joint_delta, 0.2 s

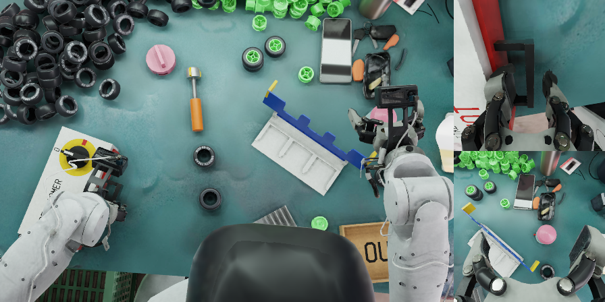R joints -88 -75 92 -125 -74 0 64, 459 -251 229, 80 11 -59, 14 -99 0, 120. L joints 103 -41 -72 -120 50 16 -68, 244 293 47, 17 -5 -98, -28 -96 0, 36. Camera 167 31 1299, 17 1 -99, 7 -100 0

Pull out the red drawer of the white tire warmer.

L488501512508495502500464
